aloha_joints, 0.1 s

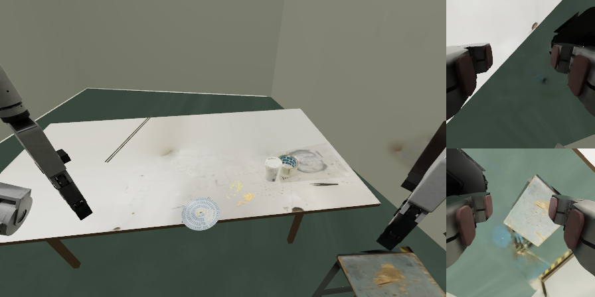R joints -15 38 52 -106 92 132 11, 368 -445 144, 0 -1 -100, 61 -80 1, 101. L joints -150 -73 112 -107 -69 147 -22, 450 437 149, -4 -4 -100, -65 -76 6, 102. Torso joints 169. Base. Camera 59 2 660, 79 0 -62, 0 -100 -1
[-2.615, -1.266, 1.958, -1.869, -1.208, 2.574, -0.383, 1.00, -0.253, 0.669, 0.910, -1.848, 1.598, 2.297, 0.194, 1.00, 0.169, 0.000, 0.000, 0.000]

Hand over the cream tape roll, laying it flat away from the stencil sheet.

[-2.615, -1.266, 1.958, -1.869, -1.208, 2.574, -0.383, 1.00, -0.255, 0.720, 0.911, -1.803, 1.518, 2.285, 0.236, 1.00, 0.169, 0.000, 0.000, 0.000]
